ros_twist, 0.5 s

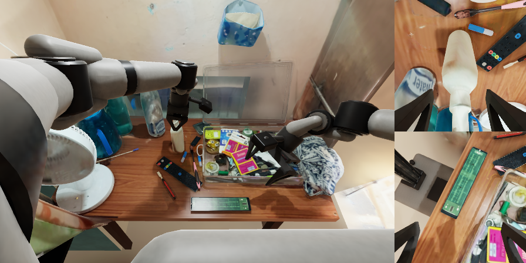R 366 -111 163, -24 52 -82, 91 42 0, 89. L 568 132 149, -1 17 -99, -100 -1 1, 57. Base. Camera 65 61 619, 70 -1 -72, -1 -100 0

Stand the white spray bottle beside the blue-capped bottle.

right_twist: {linear: {x: 0.000, y: 0.000, z: 0.000}, angular: {x: 0.00, y: 0.00, z: 0.00}}
right_gripper: {position: 0.089}
left_twist: {linear: {x: 0.000, y: 0.000, z: -0.003}, angular: {x: 0.00, y: 0.00, z: 0.00}}
left_gripper: {position: 0.017}
cmd_vel: {linear: {x: 0.000, y: 0.000}, angular: {z: 0.000}}
